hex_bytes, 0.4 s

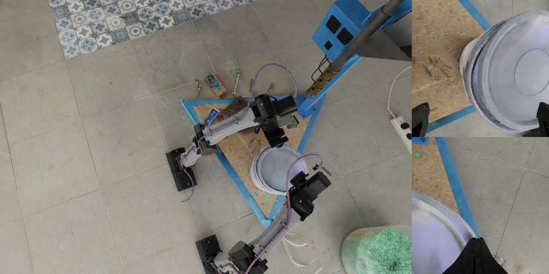R 419 1017 112, 47 77 43, 68 0 -74, 0. L 276 951 273, 39 90 -21, 28 -33 -90, 90. Camera 1262, 0 96 27, 100 0 0

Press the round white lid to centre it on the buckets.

80E8027FC7F68127F5FFF8057F9804800800800002
